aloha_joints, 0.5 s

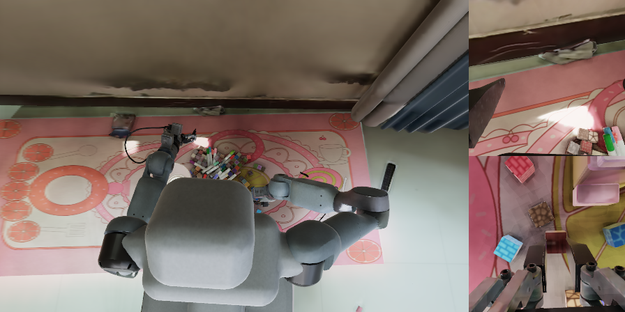R joints -23 42 -69 92 5 -25 -30, 242 -144 32, -5 25 -97, 98 18 0, 19. L joints 71 -72 -23 -102 -16 36 -1, 531 205 229, 79 -14 -60, -17 -99 0, 101. Camera -4 -48 1469, 31 2 -95, 6 -100 0
[1.247, -1.265, -0.404, -1.776, -0.272, 0.636, -0.009, 1.00, -0.404, 0.737, -1.209, 1.608, 0.088, -0.444, -0.515, 0.18]

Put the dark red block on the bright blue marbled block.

[1.247, -1.265, -0.404, -1.776, -0.272, 0.636, -0.009, 1.00, -0.347, 0.719, -1.130, 1.622, 0.188, -0.509, -0.559, 0.00]
